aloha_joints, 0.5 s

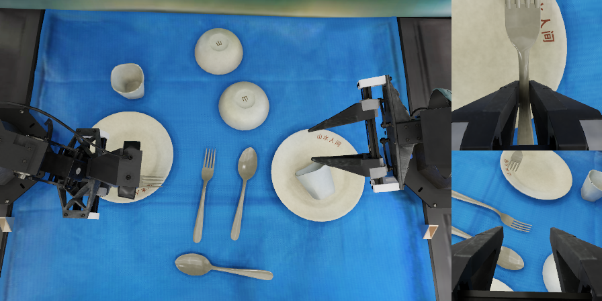R joints 4 -39 61 -7 1 -12, -21 -141 246, -5 91 -40, 94 18 30, 38. L joints -13 -14 51 1 44 -13, -53 222 76, 0 -14 -99, -100 3 0, 6. Camera -137 6 678, 24 -2 -97, 1 -100 2
[-0.225, -0.241, 0.899, 0.025, 0.766, -0.221, 0.09, 0.071, -0.676, 1.057, -0.114, 0.025, -0.204, 0.56]

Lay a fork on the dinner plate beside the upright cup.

[0.068, -0.243, 0.950, -0.020, 0.769, 0.063, 0.00, 0.031, -0.543, 0.930, 0.416, 0.215, -0.879, 0.56]
